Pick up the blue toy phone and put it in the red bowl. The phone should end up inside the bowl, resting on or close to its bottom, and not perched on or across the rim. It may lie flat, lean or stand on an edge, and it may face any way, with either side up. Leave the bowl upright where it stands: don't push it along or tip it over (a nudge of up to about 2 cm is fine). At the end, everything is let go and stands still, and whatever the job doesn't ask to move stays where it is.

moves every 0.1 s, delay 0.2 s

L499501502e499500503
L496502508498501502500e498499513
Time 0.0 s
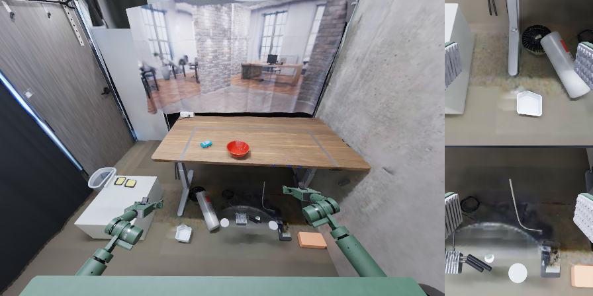C537 R606686394500566575600501500087e614641254 L396701376499568573600503499087e392644237 E500537

L491502515495503505500e496498526
L487500522493504506500e494495537
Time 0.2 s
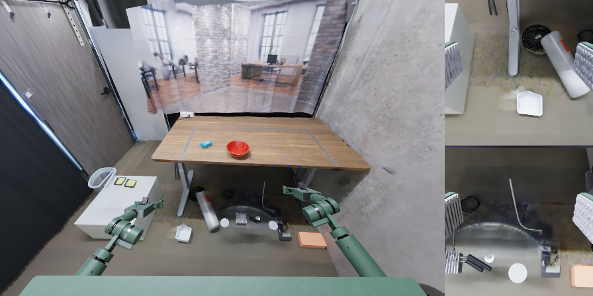C537 R606686394500566575600501500087e614641254 L396702377499569573600504499086e391644238 E500537

L483497528492505506500e493491545
L480492531491506507500e492486551
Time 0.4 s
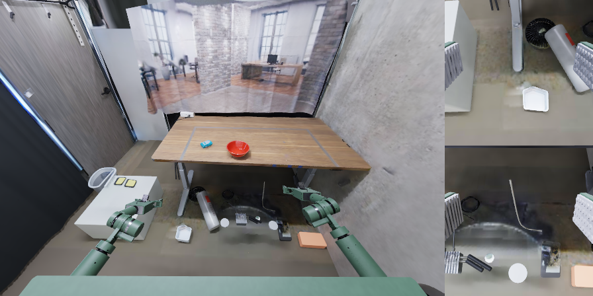C537 R606686394500566575600501500087e614641254 L394703380497572569600508495086e390643245 E500537

L479485531490507507500e490480556
L479477531489509505500e489474558
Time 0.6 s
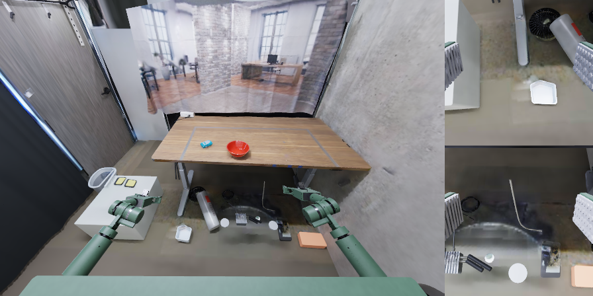C537 R606686394500566575600501500087e614641254 L389702386497577563599513490086e388641256 E500537

L480469529489509504500e489467558
L483460525490510502500e489462554
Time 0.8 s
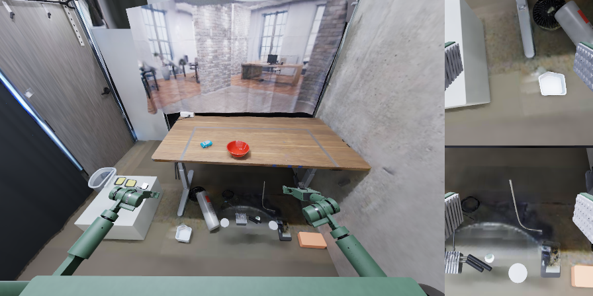C537 R606686394500566575600501500087e614641254 L385700392496583556597516482086e386636268 E500537

L487453519490511500500e489457550
L492448515491511499500e490454545
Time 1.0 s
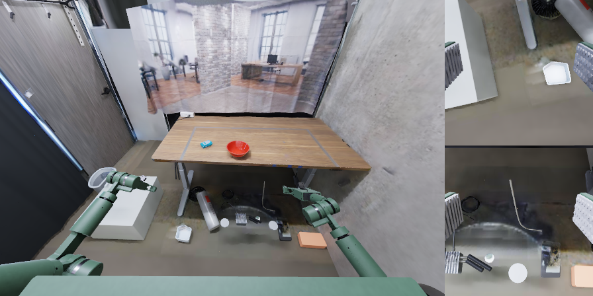C537 R606686394500566575600501500087e614641254 L380693397498588548595516473086e383628281 E500537

L496446510493512497500e490453538
L500446506494511495500e491455531
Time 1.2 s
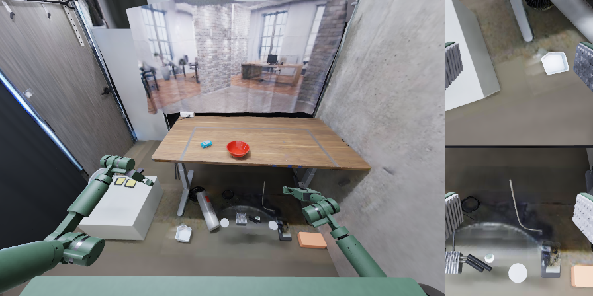C537 R606686394500566575600501500087e614641254 L378683400503592540592513463086e381618291 E500537

L503449503496510495500e493458525
L504455500497509496500e494466517
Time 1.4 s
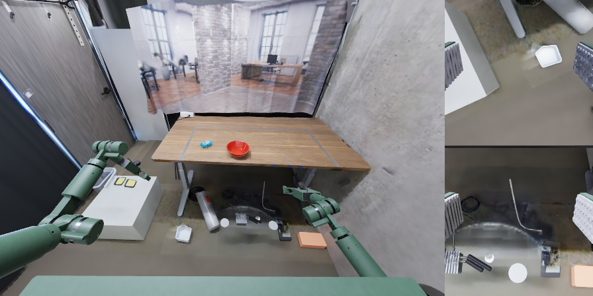C537 R606686394500566575600501500087e614641254 L378672401509594534588508454086e379608299 E500537

L504467499498507497500e495474512
L503480500500504498500e497486506
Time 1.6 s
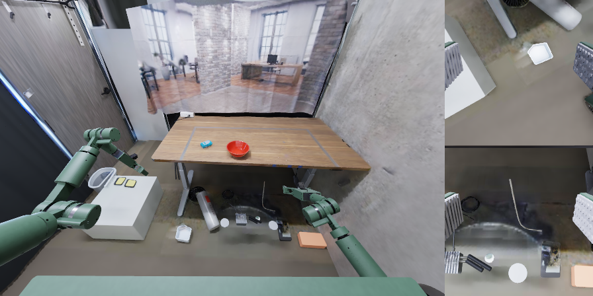C537 R606686394500566575600501500087e614641254 L378661401515594530585503447086e377600303 E500537

L501492500e499495502
L500498501
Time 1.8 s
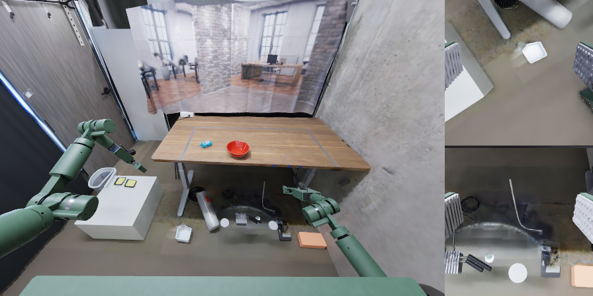C537 R606686394500566575600501500087e614641254 L379655400518594528582501443086e376595306 E500537

hold
hold
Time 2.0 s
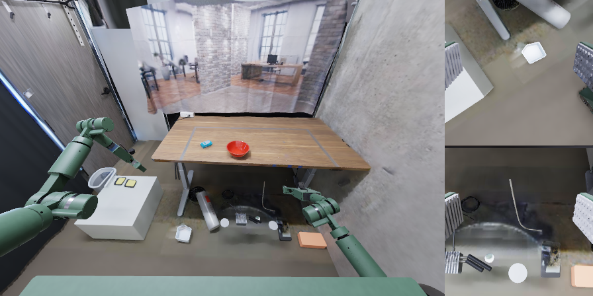C537 R606686394500566575600501500087e614641254 L379654400519594528582501443086e376594306 E500537

hold
B505499495
